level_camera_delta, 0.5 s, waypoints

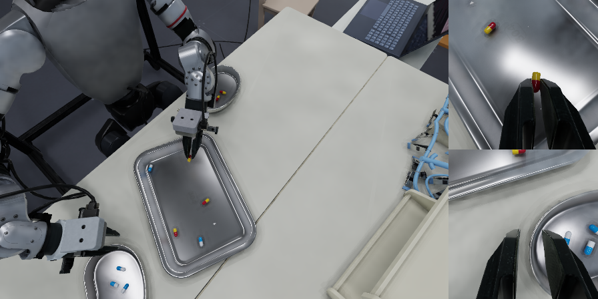R -213 503 54, 59 81 5, 8 0 -100, 19. L -76 510 244, -15 68 -72, -98 1 21, 7. Camera 563, 0 89 45, 100 -1 0

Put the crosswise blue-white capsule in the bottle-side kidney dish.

R513504598496431512501 L531497650503523500496
